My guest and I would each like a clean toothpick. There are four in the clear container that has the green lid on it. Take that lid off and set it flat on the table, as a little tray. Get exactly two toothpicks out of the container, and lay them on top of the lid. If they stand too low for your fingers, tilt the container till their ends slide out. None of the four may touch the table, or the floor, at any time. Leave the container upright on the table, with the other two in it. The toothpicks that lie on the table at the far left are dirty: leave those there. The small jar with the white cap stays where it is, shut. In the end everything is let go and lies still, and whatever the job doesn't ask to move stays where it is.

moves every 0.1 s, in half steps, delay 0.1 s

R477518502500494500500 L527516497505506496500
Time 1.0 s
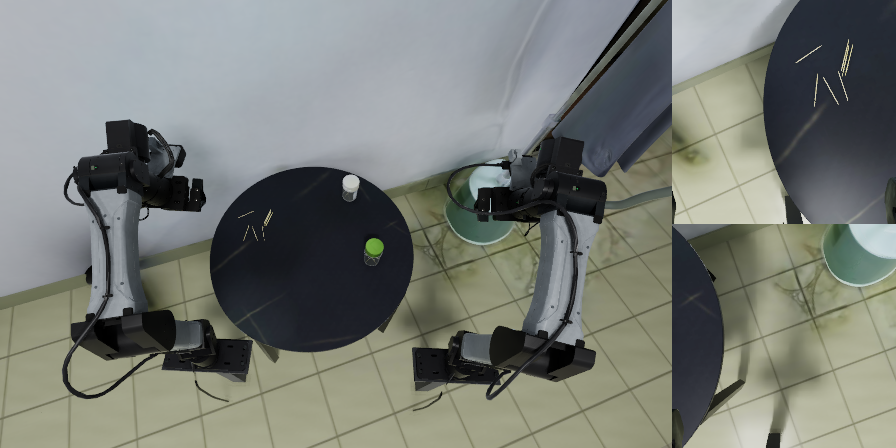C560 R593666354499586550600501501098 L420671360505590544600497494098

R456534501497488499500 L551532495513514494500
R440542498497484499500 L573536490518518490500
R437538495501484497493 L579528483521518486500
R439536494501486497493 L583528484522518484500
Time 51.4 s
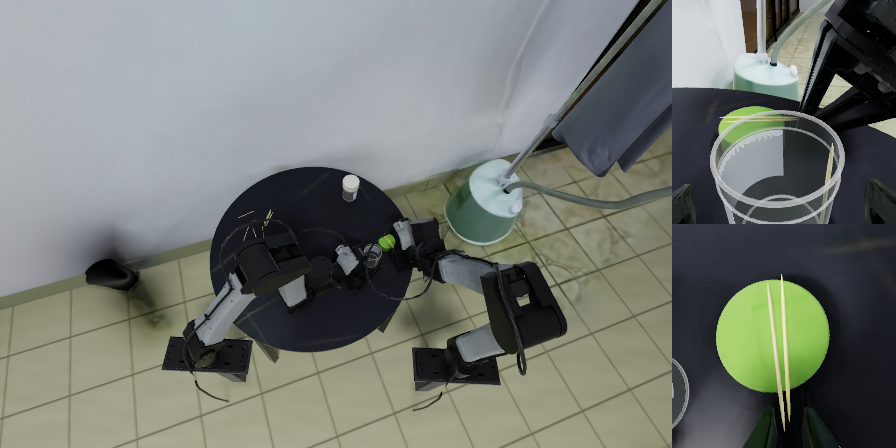C560 R549738361468580551589506546014 L531735355584515551552500415079

R515474471 L443444463494500508500
R518452466 L437442458493500511500
R524426485507500502500 L432436456493500511500
R532418500509500501500 L430430457494500508500
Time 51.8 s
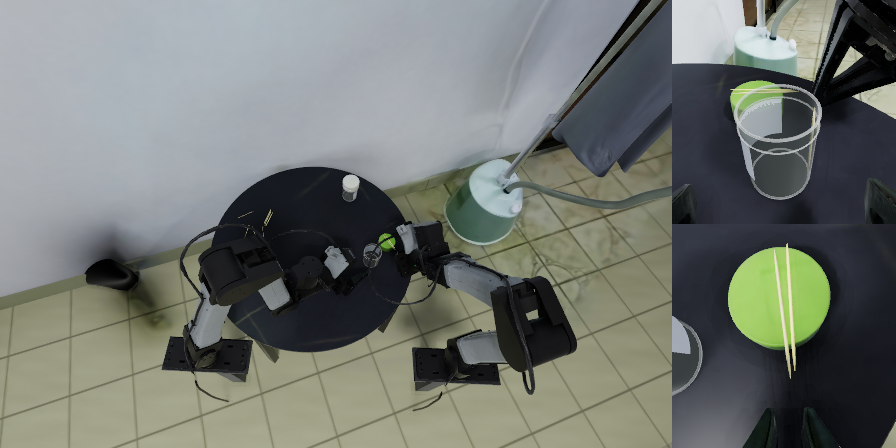C560 R551735355469581549589507545014 L521730349582527550552500415079

R524422513510498503500 L452444470
R510426524514496504500 L473466484
R503442522512494504500 L486494490
R501454516510494505500 L486506490
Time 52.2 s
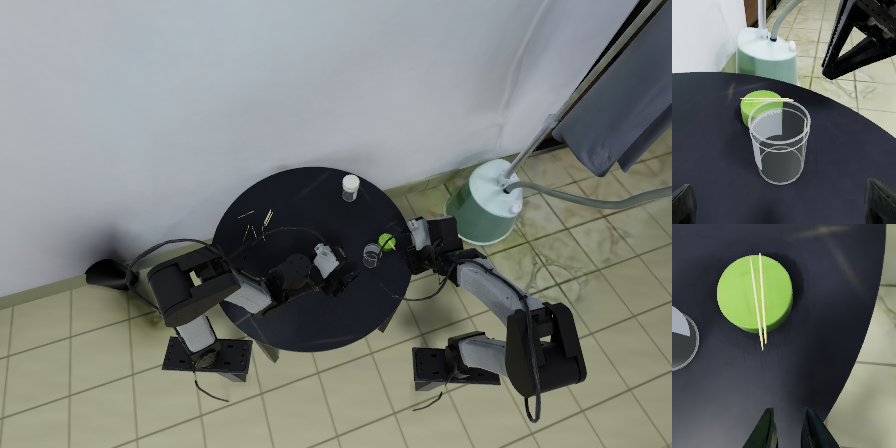C560 R556727355471582549590506544014 L516721346582528550552500415079

R501456515510496505500 L486504490
R501454515510496505500 L487502492
R501452516510496505500 L489498493
R503454516510496503500 L495494498
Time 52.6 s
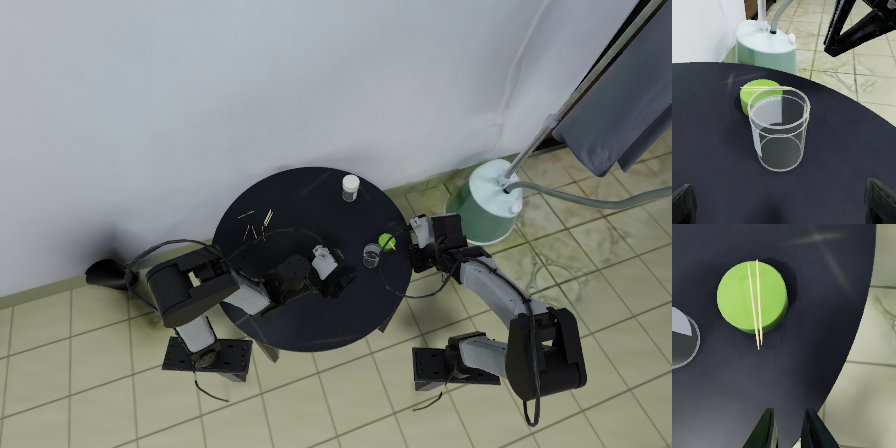C560 R557724355470582549590506544014 L514722345581530550552500415079

R501460515510496503500 L497496499
R496464514510496505500
R496468512510498505500
R496470512508498506500
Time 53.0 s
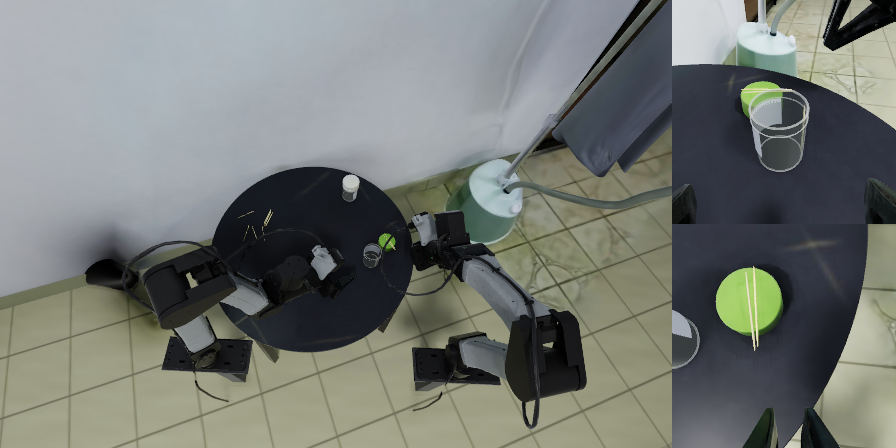C560 R558723355470582549589506545014 L514722345581530550552500415079

R496470512508498504500
R496472512508498504500
R497476510508498504500
R498486505
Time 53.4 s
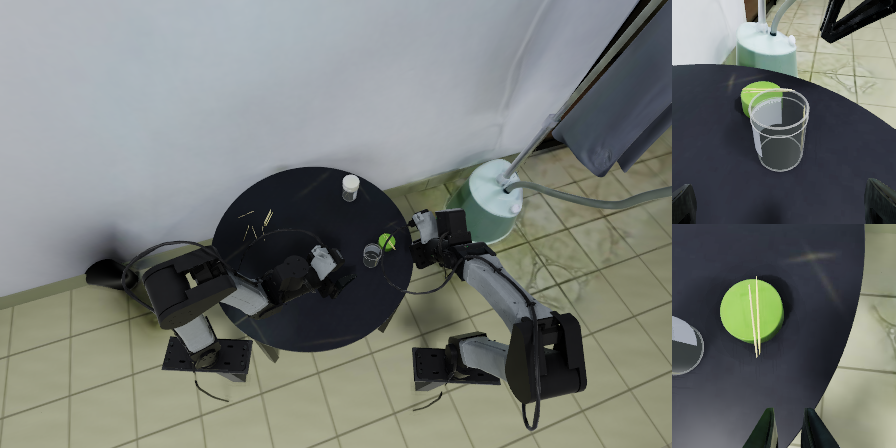C560 R558721356469580551589506545014 L514722345581530550552500415079

R499494503
hold
hold
hold
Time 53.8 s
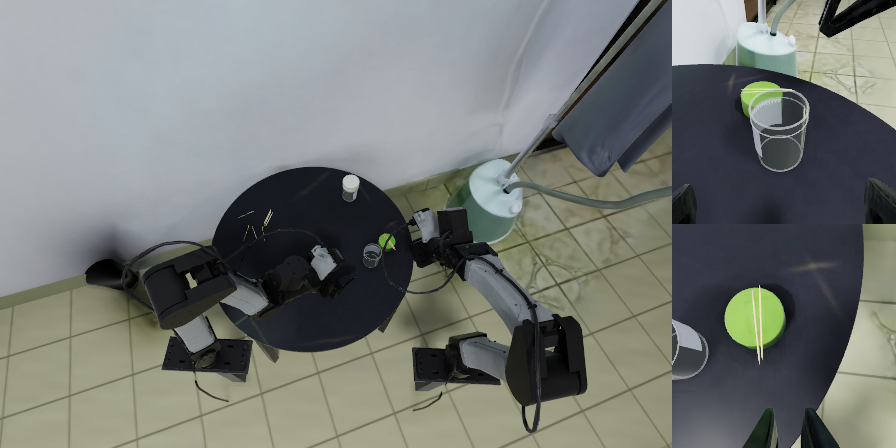C560 R557719357468579552589506546014 L514722345581530550552500415079

hold
hold
hold
hold
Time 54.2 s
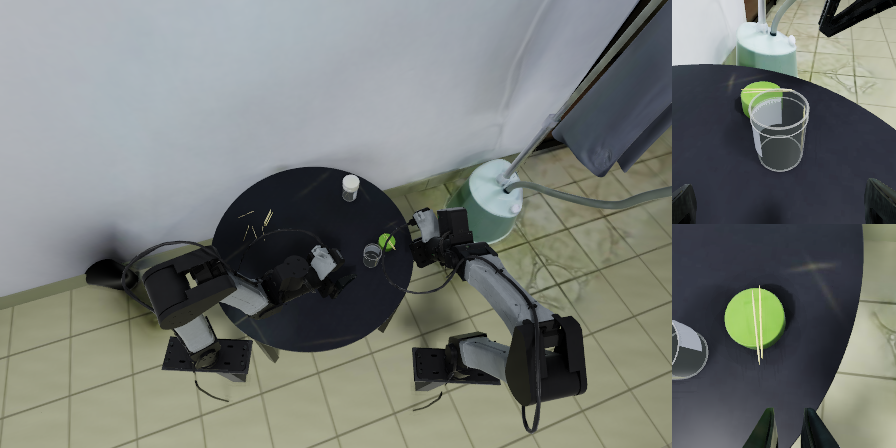C560 R557719357468579552589506546014 L514722345581530550552500415079

hold
hold
hold
hold
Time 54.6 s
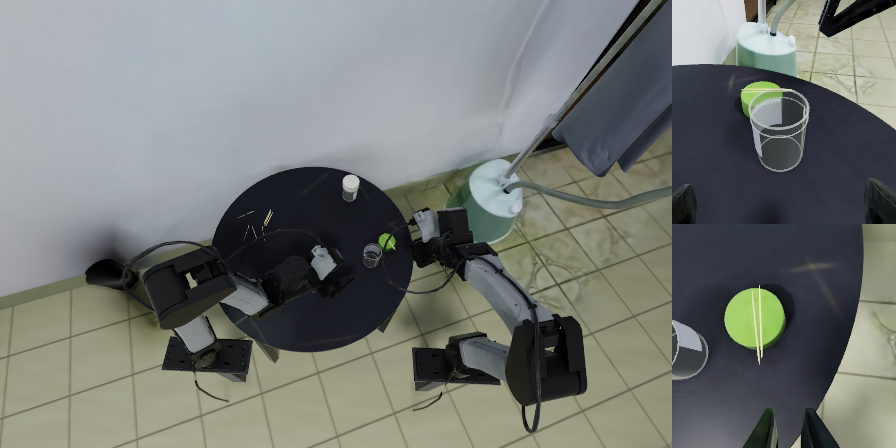C560 R557719357468579552589506546014 L514722345581530550552500415079

hold
hold
hold
hold
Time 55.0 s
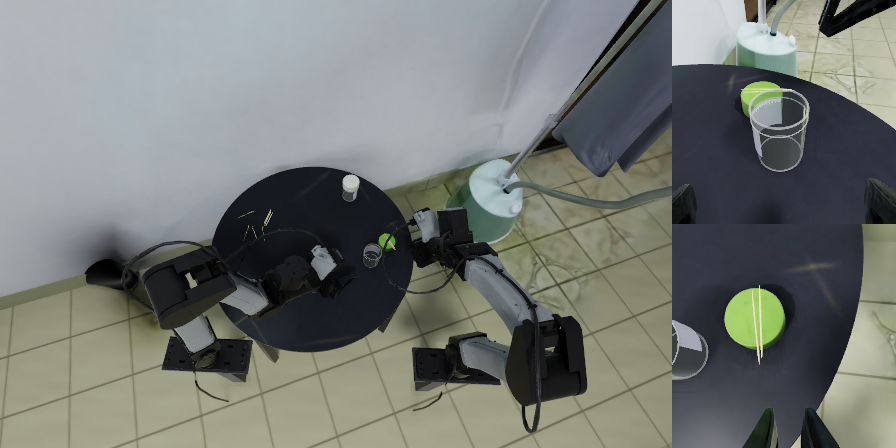C560 R557719357468579552589506546014 L514722345581530550552500415079

done
